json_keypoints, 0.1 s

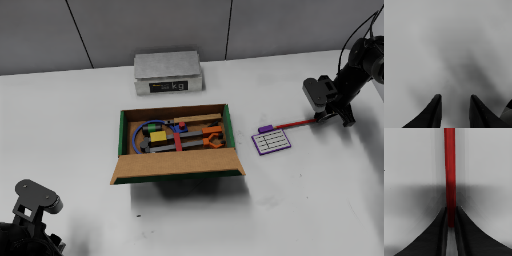R 436 -385 19, -1 17 -98, 99 12 1, 7. L 171 235 72, 19 -12 -97, -51 -86 1, 24. Camera 12 -8 677, 54 -6 -84, -10 -99 0
{"right": {"points": [437.3, -405.9, 137.1, 422.9, -386.7, 18.8, 449.2, -383.7, 19.0]}, "left": {"points": [148.0, 249.2, 189.0, 159.7, 215.6, 72.3, 182.3, 253.7, 72.0]}}

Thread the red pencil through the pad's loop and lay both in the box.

{"right": {"points": [439.3, -387.1, 135.3, 428.9, -367.8, 16.9, 448.7, -365.0, 17.3]}, "left": {"points": [147.8, 249.2, 189.0, 159.6, 215.3, 72.3, 182.5, 253.8, 72.0]}}
